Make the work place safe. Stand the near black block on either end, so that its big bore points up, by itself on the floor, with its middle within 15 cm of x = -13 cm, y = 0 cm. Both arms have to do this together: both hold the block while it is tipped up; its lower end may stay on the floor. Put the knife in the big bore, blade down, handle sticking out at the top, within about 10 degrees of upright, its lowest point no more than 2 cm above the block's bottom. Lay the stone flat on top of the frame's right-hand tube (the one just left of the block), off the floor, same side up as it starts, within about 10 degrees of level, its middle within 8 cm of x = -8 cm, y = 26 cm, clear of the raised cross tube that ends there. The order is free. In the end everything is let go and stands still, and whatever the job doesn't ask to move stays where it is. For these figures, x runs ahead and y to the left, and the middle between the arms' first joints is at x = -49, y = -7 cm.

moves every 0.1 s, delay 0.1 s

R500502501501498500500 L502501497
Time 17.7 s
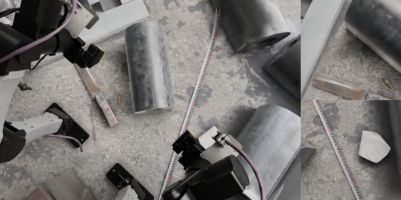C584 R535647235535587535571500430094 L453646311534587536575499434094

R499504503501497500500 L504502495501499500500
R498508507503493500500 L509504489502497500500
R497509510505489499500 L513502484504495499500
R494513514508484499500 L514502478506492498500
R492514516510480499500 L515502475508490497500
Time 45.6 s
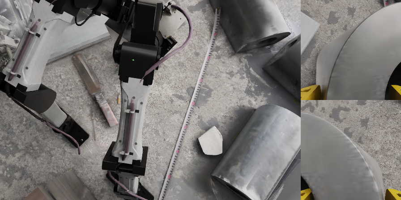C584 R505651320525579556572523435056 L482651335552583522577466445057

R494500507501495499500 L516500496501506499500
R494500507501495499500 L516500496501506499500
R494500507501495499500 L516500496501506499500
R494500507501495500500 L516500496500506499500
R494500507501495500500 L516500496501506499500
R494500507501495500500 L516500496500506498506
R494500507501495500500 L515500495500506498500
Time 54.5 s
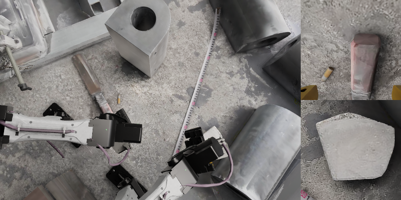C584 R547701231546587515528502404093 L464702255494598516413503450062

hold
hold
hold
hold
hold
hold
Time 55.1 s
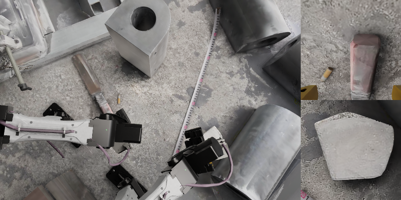C584 R547701231546587515527502404093 L464702255494598517414503450062

L499507501500500502500
L497514502499501503500
L493522502499501505500
L491525502498501506500
L490527502497501505500
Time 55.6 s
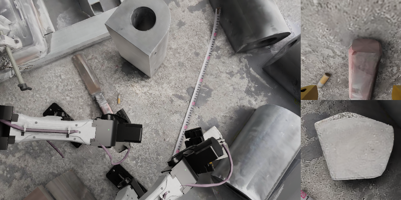C584 R547701231546587515527502404093 L463708255492598517414501450062

L490529501496501505500
L490527501496500504500
L491525500497501504500
L493521501497501503500
L494518501497500503500
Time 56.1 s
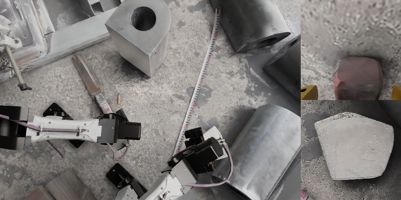C584 R547701231546587515527502404093 L460718256489598516413499450062

L495514501497500503500
L496512501497500502500
L497508501497500502500
L497506501497501502500
L498504500497501501500
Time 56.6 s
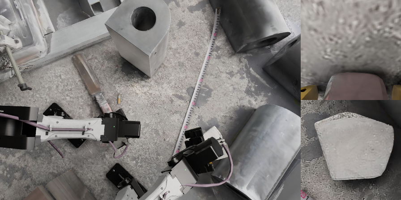C584 R547701231546587515527502404093 L459723256488598516413498450062

L497504500
L497504500498500502460
L497504500498500502460
L495503499497500503460
L495504499497500503462
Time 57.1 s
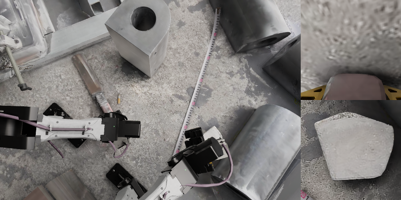C584 R547701231546587515527502404093 L460723256490598516413499450039

L495504499497500503462
L495504499497500503462
L498501499498500501490
L501498499499501500490
L501494499497501499490
L501491499495501498490
L503491499495501498490
L503492498496501497490
L504493498497500497490
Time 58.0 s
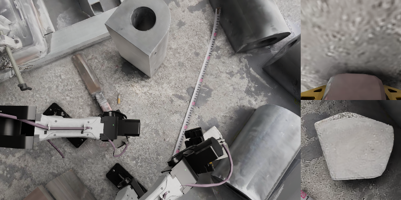C584 R547701231546587515527502404093 L460723257489598515413498451039

L505493498497500497490
L504493498497500497490
L504494498497500497490
L504494498497500497490
L504494498497500498490
L504494498497500498490
L504494498497500497490
L504494498497500497490
L504494498497500498490
L504494498497500498490
L504494498497500497490
L504494498497500497490
L504494498497500498490
L504494498497500498490
L504494498497500498490
L504494498497500498490
L504494498498500498490
L505494498498500497490
L506495498499500497490
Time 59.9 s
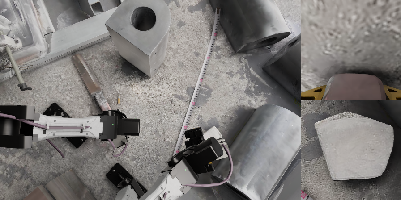C584 R547701231546587515527502404093 L459722257489598513413497451039

L506495498499500497490
L506495498499500497490
L506495498499500497490
L508489498497499495490
L511483499495499492490
L507477500494499490490
L502474501493498489490
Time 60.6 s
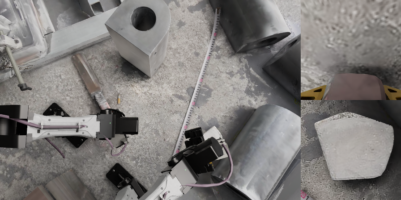C584 R547701231546587515527502404093 L459720257492599511413499451039

L501467502493498485490
L501463503494498482490
L501459504495497479490
L502458504495497479490
L502458506496497478490
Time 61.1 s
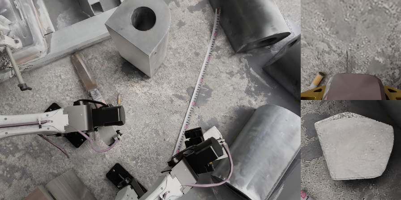C584 R547701231546587515527502404093 L458705259516599504417516447039

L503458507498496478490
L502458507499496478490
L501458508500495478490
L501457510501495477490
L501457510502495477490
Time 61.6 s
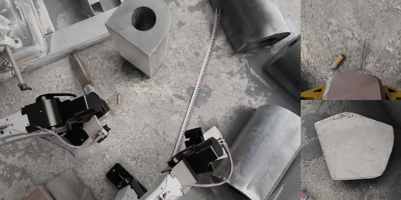C584 R547701231546587515527502404093 L456693262539592504427534441039

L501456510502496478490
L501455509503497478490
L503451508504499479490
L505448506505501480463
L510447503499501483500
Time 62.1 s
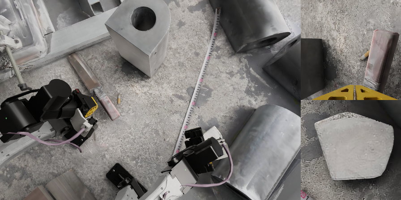C584 R547701231546587515527502404093 L454678268562578512447553433000

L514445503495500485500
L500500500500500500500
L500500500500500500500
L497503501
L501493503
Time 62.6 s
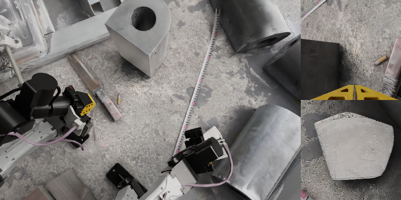C584 R547701231546587515527502404093 L454669269569571513454557432000

L502493502
L502496502500500500514
L503499502499500502514
L505506502497500505533
L506512503495500508524
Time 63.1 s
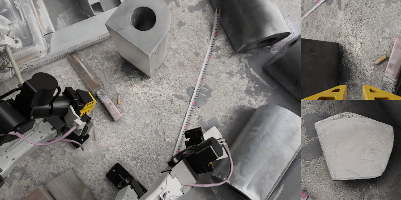C584 R547701231546587515527502404093 L455670269568573512453555431025

L508518504493500512533
L509524505493499515522
L510527504493499518514
L509528503494498520500
L509528503495498521500
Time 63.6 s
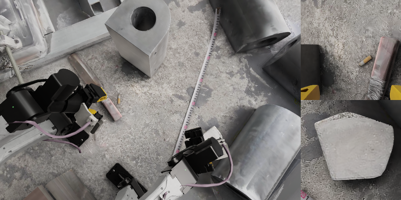C584 R547701231546587515527502404093 L458677268554584501441539429060

L509526503498498520500
L509524502501499519500
L510522501503499519500
L510522501505499519500
L511520501507500518500
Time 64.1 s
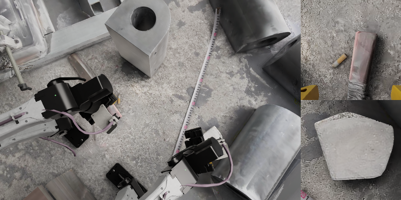C584 R547701231546587515527502404093 L460691266525596493430514430061

L512518501509500516500
L512517501510501515500
L510510503509500510500
L510508503510500508500
L511506502510501506500
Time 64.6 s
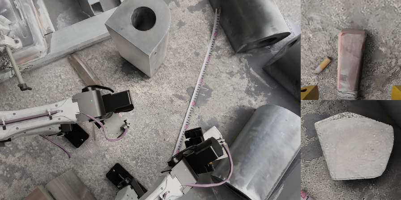C584 R547701231546587515527502404093 L462700263500600499424499435061

L511507501510501506500
L510505503508500504500
L511503503508500503500
L511503502508501502500
L511504501508501503500
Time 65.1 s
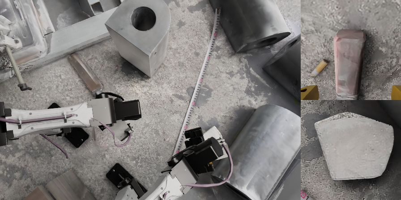C584 R547701231546587515527502404093 L463704262491599505422496437061

L510503502507501502500
L510502502506501502500
L510501502506501501500
L510500502506501500500
L509499502505500499500
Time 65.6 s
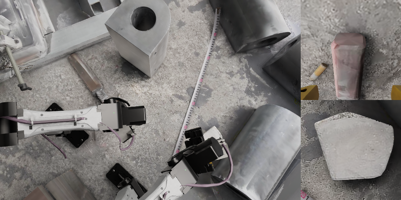C584 R547701231546587515527502404093 L463706261486599509422494438061

L509498503504500498500
L509498503504500498500
L509498503503500498500
L509498503503500498500
L509498502503500498500
L509498502503500498500
L509498503503500498500
L509498502503500498500
L509498502503500498500
L509498503503500498500
L509498502503500498500
L509498502503500498500
L509498502503500498500
L509498502503500498500
L509498502503500498500
L507498502503500499500
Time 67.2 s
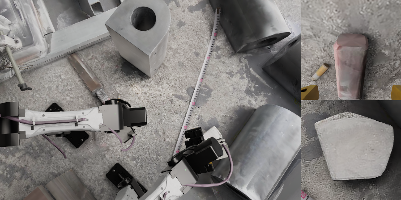C584 R547701231546587515527502404093 L464706261487598511422496438061

L504499502
L502499502
hold
hold
hold
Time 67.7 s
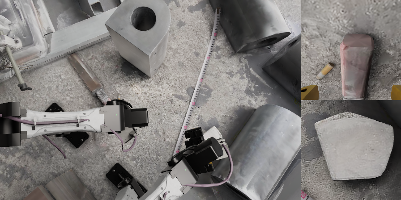C584 R547701231546587515527502404093 L465706262487598513422498438061

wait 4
L498507500
L496514500500501501500
L493524500500501503500
L485532500500502506500
L483534501500502506500
L483532501501502505500
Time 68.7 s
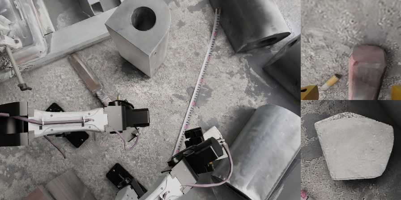C584 R547701231546587515527502404093 L467712262490599514422500438061

L484528502500502505500
L483524503500502505500
L484520503500501505500
L485517504500501505500
L486514503500501504500
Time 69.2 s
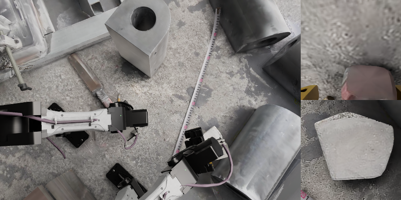C584 R547701231546587515527502404093 L466721263489598515421500439061

L486512503500501504500
L486509503499500504500
L486507502499500504500
L487506502499500504460
L487506501499500504460
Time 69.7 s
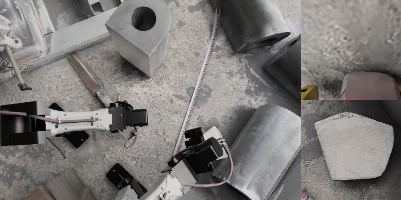C584 R547701231546587515527502404093 L465722263488598515421500439051

L488506502499500503460
L488506501499500503462
L488506501499500504462
L488506501499500504462
L491503499499500502490
L494501497498500501490
L494497497496500500490
L494494498495500498490
L496494498496500498490
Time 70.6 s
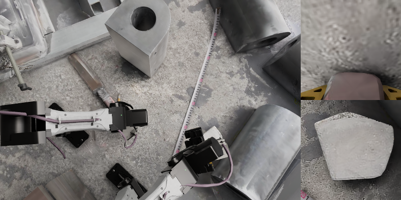C584 R547701231546587515527502404093 L465722263488598515421500439039

L496495498496501498490
L496497498496501499490
L496497498497501499490
L496497498497501499490
L496497498497501499490
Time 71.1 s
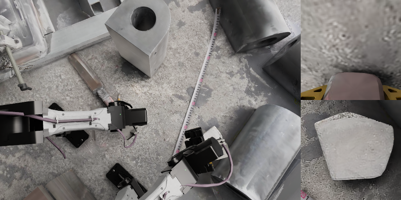C584 R547701231546587515527502404093 L465722263489598514421500439039

L496497498497501499490
L496497498497501499490
L496497498497501499490
L496497498497501499490
L497498499
L497500499
L497502499
L497502499
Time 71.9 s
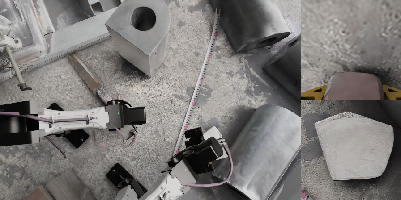C584 R547701231546587515527502404093 L465720263490599512421500439039

L497502499
L496502499
L496502499
L497501499
L497501500
L498501500
L498501500
L498501500
L498501500
L498501500
L498501500
L498501500
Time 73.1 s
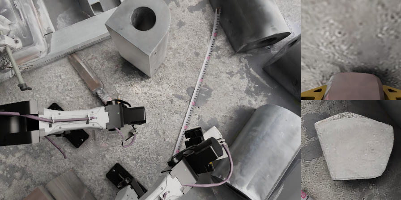C584 R547701231546587515527502404093 L464721262490599511420499439039

hold
hold
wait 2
L498497498499500499490
L497493495497500497490
L500486496496499493490
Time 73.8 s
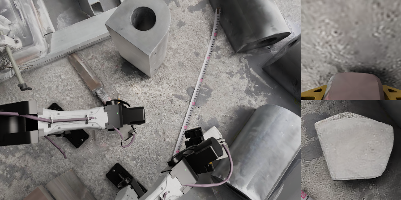C584 R547701231546587515527502404093 L464720262491599510420499440039

L503480498496497491490
L506472498495496487490
L508466495495496484490
L509462494496495480490
L510460494496494479490
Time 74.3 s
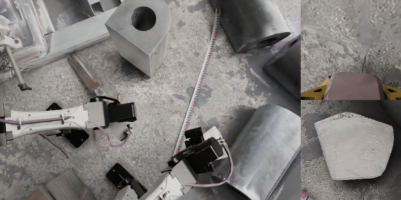C584 R547701231546587515527502404093 L464710262506600507421509439039

L508460497497493479490
L506461499498492479490
L505462501499491479490
L504463502500491480490
L501467505502490481490
